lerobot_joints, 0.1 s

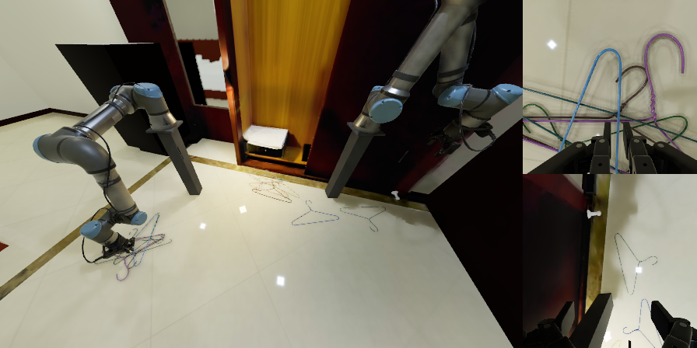R joints -202 -98 -144 -31 102 -12, -196 -915 628, 20 -5 -98, -96 18 -20, 87. L joints -277 -192 -67 -13 90 -45, -559 846 77, 1 0 -100, -61 79 -1, 17. Camera -891 -8 1075, 73 2 -68, 3 -100 0
{"right_j1.pos": -202.1, "right_j2.pos": -98.2, "right_j3.pos": -144.4, "right_j4.pos": -30.5, "right_j5.pos": 102.2, "right_j6.pos": -12.3, "right_grip.pos": 100, "left_j1.pos": -277.3, "left_j2.pos": -192.0, "left_j3.pos": -67.1, "left_j4.pos": -12.7, "left_j5.pos": 89.6, "left_j6.pos": -45.3, "left_grip.pos": 19}

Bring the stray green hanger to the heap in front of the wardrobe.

{"right_j1.pos": -205.2, "right_j2.pos": -112.5, "right_j3.pos": -144.7, "right_j4.pos": -17.3, "right_j5.pos": 99.4, "right_j6.pos": -11.3, "right_grip.pos": 100, "left_j1.pos": -277.3, "left_j2.pos": -192.0, "left_j3.pos": -67.1, "left_j4.pos": -12.7, "left_j5.pos": 89.6, "left_j6.pos": -45.3, "left_grip.pos": 20}
